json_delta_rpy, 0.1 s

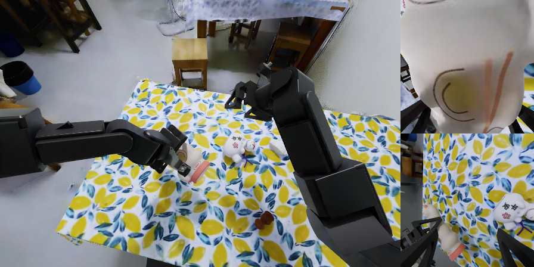R 550 -84 232, 25 52 -81, -1 -84 -54, 77. L 470 110 125, 38 -29 -88, -65 59 -48, 89. Base. Camera 219 24 646, 52 1 -86, 1 -100 0

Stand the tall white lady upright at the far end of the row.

{"right": {"position": {"x": -2.8, "y": 11.7, "z": -1.4}, "rotation": {"roll": 2.3, "pitch": 3.5, "yaw": 2.8}, "grip": 0.78}, "left": {"position": {"x": -0.1, "y": -4.8, "z": 1.4}, "rotation": {"roll": -0.8, "pitch": -0.8, "yaw": -3.7}, "grip": 0.48}}
